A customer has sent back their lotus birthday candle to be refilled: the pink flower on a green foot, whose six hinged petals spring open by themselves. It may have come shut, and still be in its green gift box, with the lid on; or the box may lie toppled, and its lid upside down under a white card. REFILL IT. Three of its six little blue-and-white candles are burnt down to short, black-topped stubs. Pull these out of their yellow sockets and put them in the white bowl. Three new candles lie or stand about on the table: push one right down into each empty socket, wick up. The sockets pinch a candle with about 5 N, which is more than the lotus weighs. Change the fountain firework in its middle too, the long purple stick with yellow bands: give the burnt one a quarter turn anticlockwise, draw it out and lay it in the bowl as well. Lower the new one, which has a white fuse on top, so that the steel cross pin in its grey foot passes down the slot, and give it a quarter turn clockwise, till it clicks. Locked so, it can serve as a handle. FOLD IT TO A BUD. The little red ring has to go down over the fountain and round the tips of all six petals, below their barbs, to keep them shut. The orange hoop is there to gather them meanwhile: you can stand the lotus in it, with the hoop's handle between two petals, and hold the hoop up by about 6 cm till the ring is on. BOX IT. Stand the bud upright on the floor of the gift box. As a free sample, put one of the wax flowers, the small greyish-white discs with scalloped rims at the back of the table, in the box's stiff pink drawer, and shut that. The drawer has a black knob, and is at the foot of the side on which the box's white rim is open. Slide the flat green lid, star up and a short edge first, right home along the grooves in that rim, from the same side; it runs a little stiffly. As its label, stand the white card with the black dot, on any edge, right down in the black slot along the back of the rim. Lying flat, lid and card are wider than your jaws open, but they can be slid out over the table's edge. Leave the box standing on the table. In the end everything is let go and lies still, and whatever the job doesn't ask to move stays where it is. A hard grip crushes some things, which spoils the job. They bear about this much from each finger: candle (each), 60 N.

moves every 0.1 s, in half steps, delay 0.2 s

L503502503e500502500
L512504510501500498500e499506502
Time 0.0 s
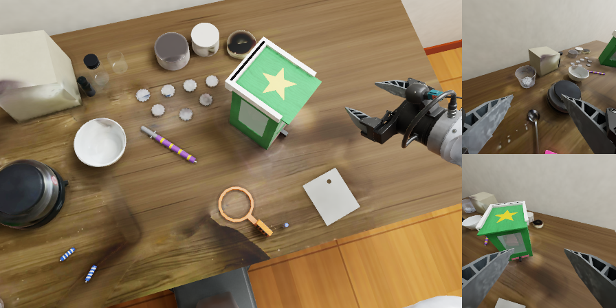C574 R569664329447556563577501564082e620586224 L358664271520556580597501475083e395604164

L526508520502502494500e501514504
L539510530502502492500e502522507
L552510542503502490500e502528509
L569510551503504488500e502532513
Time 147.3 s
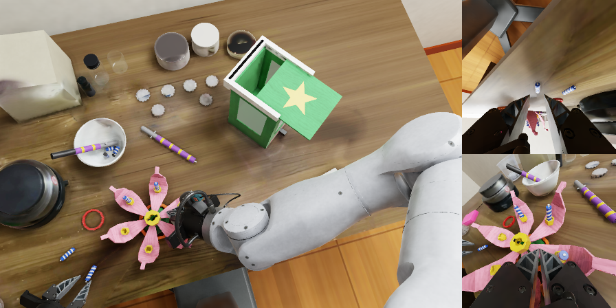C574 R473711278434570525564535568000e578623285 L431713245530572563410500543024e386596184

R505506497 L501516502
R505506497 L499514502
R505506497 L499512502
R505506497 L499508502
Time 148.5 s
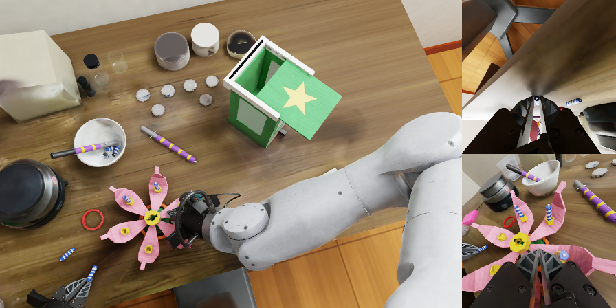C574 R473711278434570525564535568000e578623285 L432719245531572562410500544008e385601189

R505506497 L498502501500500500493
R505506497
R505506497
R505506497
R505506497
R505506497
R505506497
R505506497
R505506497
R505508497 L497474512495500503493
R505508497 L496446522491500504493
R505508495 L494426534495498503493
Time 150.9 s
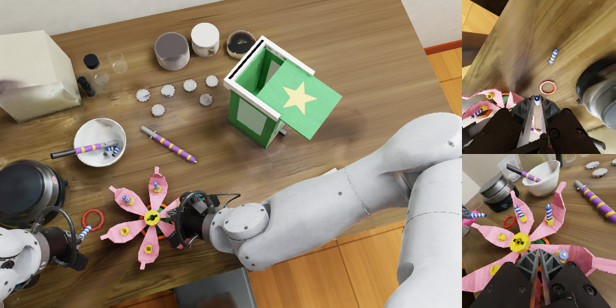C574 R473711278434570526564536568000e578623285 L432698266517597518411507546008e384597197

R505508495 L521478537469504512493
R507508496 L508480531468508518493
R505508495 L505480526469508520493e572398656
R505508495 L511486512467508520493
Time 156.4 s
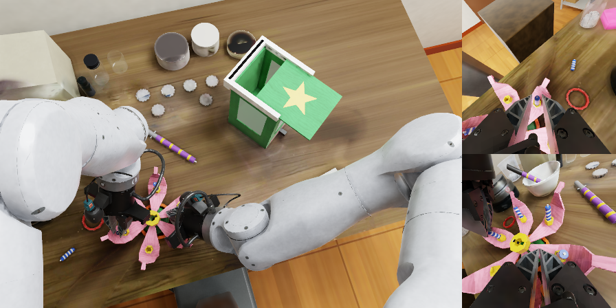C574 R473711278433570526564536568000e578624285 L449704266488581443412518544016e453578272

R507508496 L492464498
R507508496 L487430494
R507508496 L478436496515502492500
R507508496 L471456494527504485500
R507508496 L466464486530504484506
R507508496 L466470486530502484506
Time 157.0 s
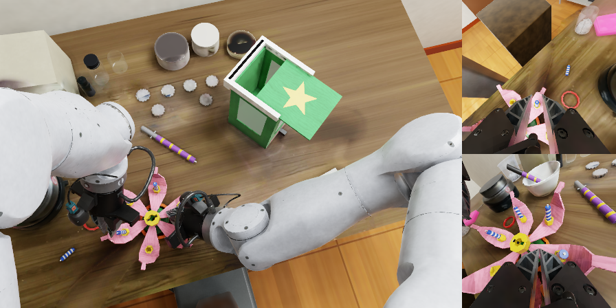C574 R473711278433570526564536568000e578624285 L446695266491586450414518547016e450566268

R507508496 L467476484530502484505
R507508496 L469482485530502484500
R507508496 L470488483528502483500
R507508496 L467494484530502484500
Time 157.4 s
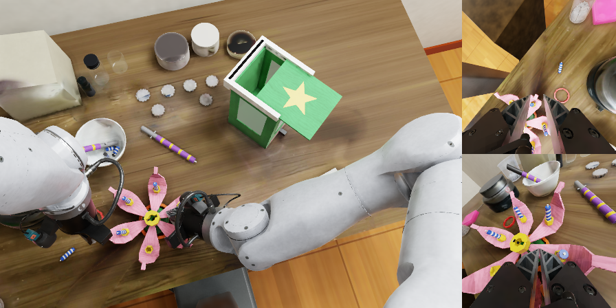C574 R473711278433570526564536568000e578624285 L439690264501596471418517554023e440552260

R507508496 L467500484530502484500
R507508496 L470504483528502483500
R507508496 L468508482528502483500
R507508496 L468512482530500484500
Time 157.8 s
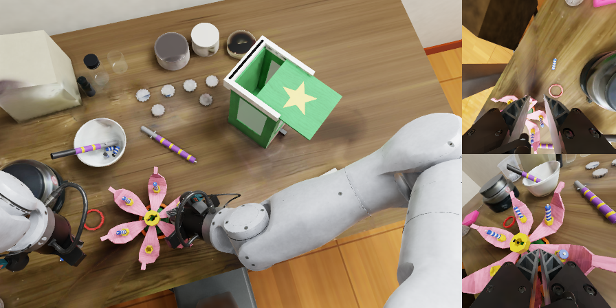C574 R473711278433570526564536568000e578624285 L433689262513599493423514562023e427548252

R507508496 L466518482530500484500
R507508496 L467524478526502481500
R507508496 L464530479526500482500
R507508496 L462534481527500485500
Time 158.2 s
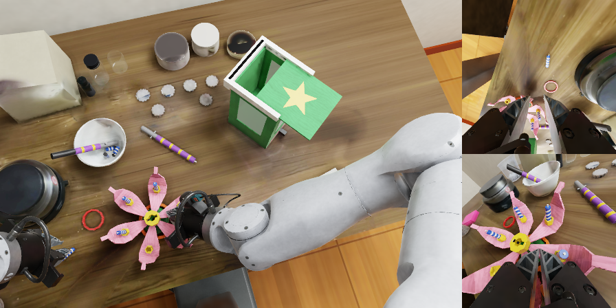C574 R473711278433570526564536568000e578624285 L428691260527595516427510567023e414552246

R507508496 L464546479528502483500
R507508496 L464552481527500485500
R507508496 L474538482515498492500
R507508496 L485534487505498495500
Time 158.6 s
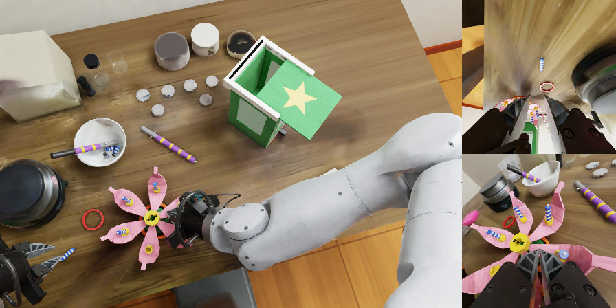C574 R473711278433570526564536568000e578624285 L421698258539585535430503571023e401565241

R507508496 L492532498507500496500
R507508496 L493532496505500497500e473538469
R507508496 L495528496503500497500e474530468
R507508496 L494520500505500497500
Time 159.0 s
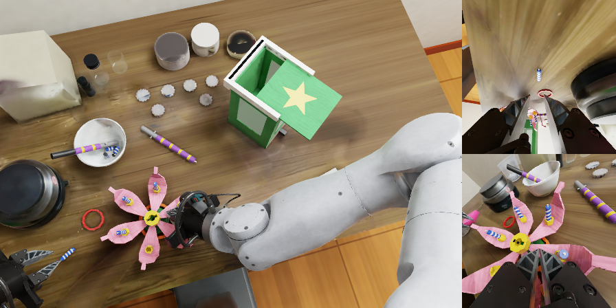C574 R473711278433570526564536568000e578624285 L419705256543581541430501571023e394575237

R507508496 L494518498
R507508496 L496514499502500499500
R507508496 L496512499e488516478
R507508496 L496514499502500499500e485514473
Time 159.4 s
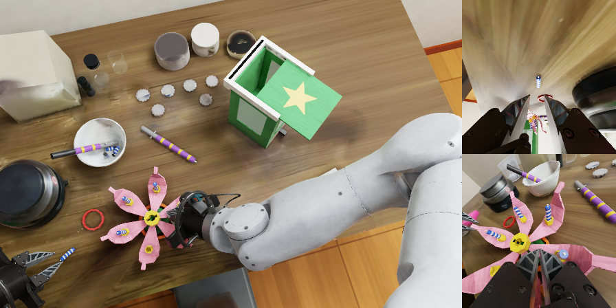C574 R473711278433570526564536568000e578624285 L418709255544579542430501572023e391580232

R507508496 L496512501
R507508496 L496512499
R507508496 L498506499
R507508496 Le495504490
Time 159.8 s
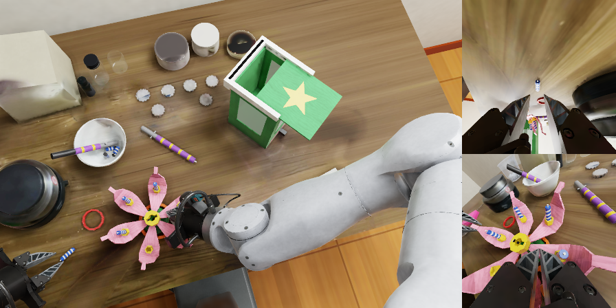C574 R473711278433570526564536568000e578624285 L417711255545578544430500572023e389583229

R507508496 Le495502490
R507508496
R507508496
R507508496
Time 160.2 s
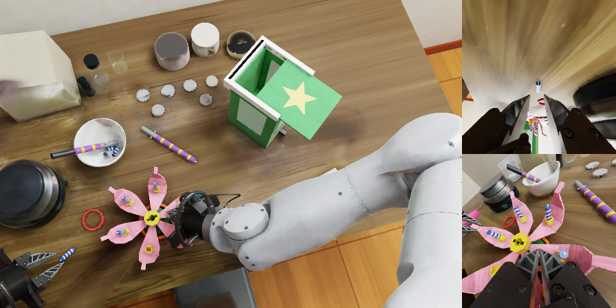C574 R473711278433570526564536568000e578624285 L417712255545578543430501572023e389584228

R507508496
R507508496
R507508496
R507508496 L502514501
R507508496 L503524503
R507508496 L504526499
R507508496 L502518499
R507508496 L502514499e496516491
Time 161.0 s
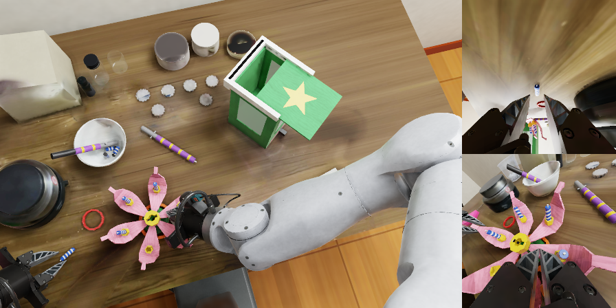C574 R473711278433570526564536568000e578624285 L418714256545578543431500572023e389586228

R507508496 L502514501e495514490
R507508496 L504512501
R507508496 L504512499
R507508496 L499510496
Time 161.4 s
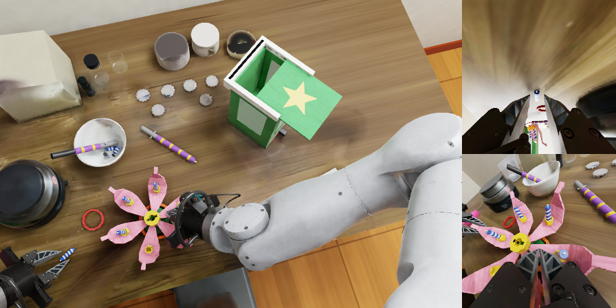C574 R473711278433570526564536568000e578624285 L418717256545578544430500572023e388589227

R507508496 L493510494
R507508496 L495508495
R507508496 L499504496502500501477
R507508496 L499504496500500500476
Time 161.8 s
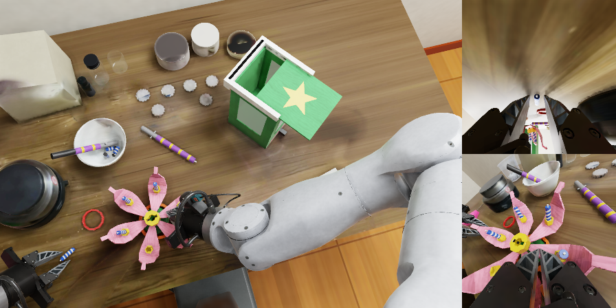C574 R473711278433570526564536568000e578624285 L418719256545578544430500572023e388591227

R507508496 L494504498499498502490
R507508496 L494504498499498502493
R507508496 L494504498499498502493
R507508496 L495504496499498502493
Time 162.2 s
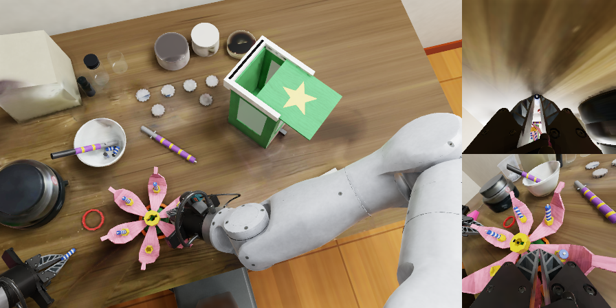C574 R473711278433570526564536568000e578624285 L418719256546577544431500572007e388591227

R507508496 L495504496
R507508496 L497504497
R507508496 L497504497
R507508496 L497504497
R507508496 L497504497
R507508496 L497504497
R507508496 L497504497
R507508496 L497504497
R507508496 L501476504494496498493
R507510496 L506448514488494497493
R507510496 L512430524488494497493
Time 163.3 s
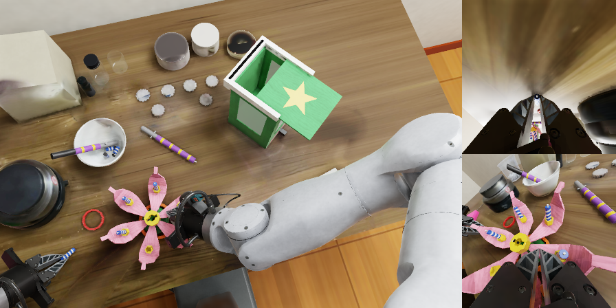C574 R473711278433570526564536568000e578624285 L418718256545578544430501572007e388590227

R507510496 L510454517494496498493
R507510496 L517466528487492494493
R507510496 L526466539474486490493
R507510496 L524468540485492494493
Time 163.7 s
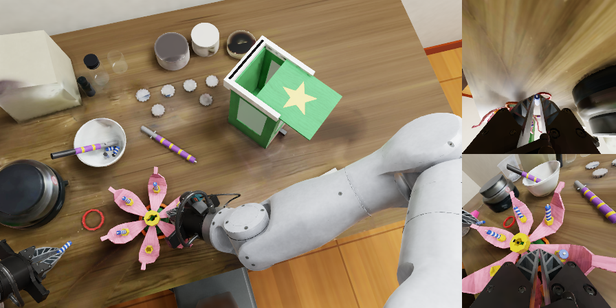C574 R473711278433570526564536568000e578624285 L420708259545580539427509567007e389579228

R507510496 L527474537483492493493
R507510496 L534476533469484491493
R507510496 L538470540471484492493
R507510496 L541472532471484492493
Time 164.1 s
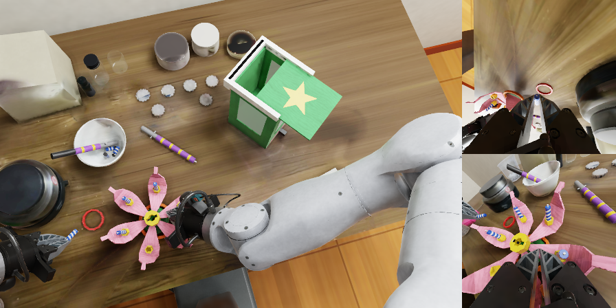C574 R473711278433570526564536568000e578624285 L425703266547583529421525556007e392572232

R507510496 L539478524469484493493
R507510496 L538478521470484496493
R507510496 L537480517470484497493
R507510496 L538482513470484496493
